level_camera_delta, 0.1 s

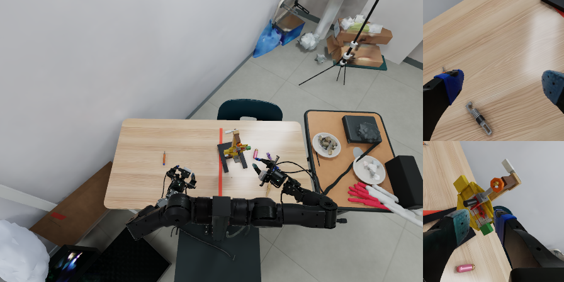R 202 1021 416, -72 18 67, 39 -70 60, 24. L -144 1178 432, 19 50 84, 87 31 -38, 80. Camera 1328, 0 89 46, 100 0 0

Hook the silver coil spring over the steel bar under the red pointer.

R500500500500500500501 L471507492481483489501
